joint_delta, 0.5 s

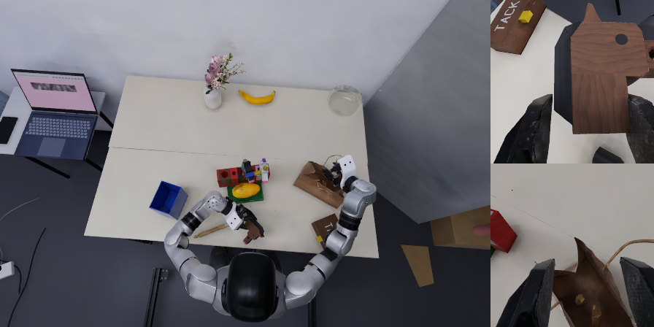R joints -72 -56 5 35 -2 58 75, 410 -257 237, 68 42 -60, 51 -86 -2, 44. L joints -47 48 -43 2 -24 -21 -74, 207 7 116, -33 -80 -50, -71 56 -43, 43. Camera 66 27 1124, 35 2 -93, 8 -100 1

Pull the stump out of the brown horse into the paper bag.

R559385561217429397451501 L485515473502487489518457
